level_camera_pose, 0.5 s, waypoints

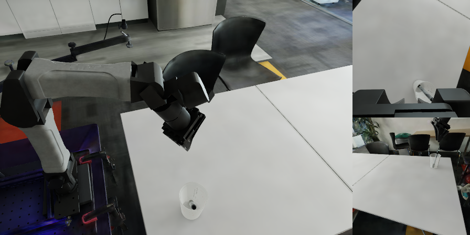R 30 511 373, 42 87 24, 70 -14 -70, 27. Camera 773, 1 73 69, 100 -2 0
R508628343542587524570486430027

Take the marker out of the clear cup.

R516647323502600499599498484027
